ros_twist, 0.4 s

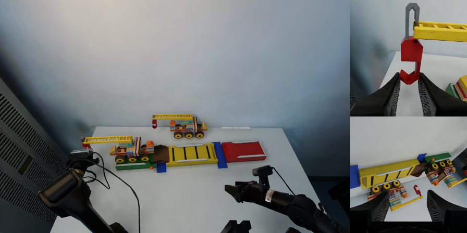R 166 -124 212, 53 60 -60, -40 80 45, 54. L 368 525 127, 96 10 -27, 11 -99 3, 26. Camera -112 80 872, 70 2 -72, 1 -100 -1

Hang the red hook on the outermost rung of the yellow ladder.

right_twist: {linear: {x: 0.000, y: 0.000, z: 0.000}, angular: {x: 0.00, y: 0.00, z: 0.00}}
right_gripper: {position: 0.053}
left_twist: {linear: {x: 0.000, y: -0.013, z: -0.001}, angular: {x: 0.00, y: 0.00, z: 0.00}}
left_gripper: {position: 0.000}
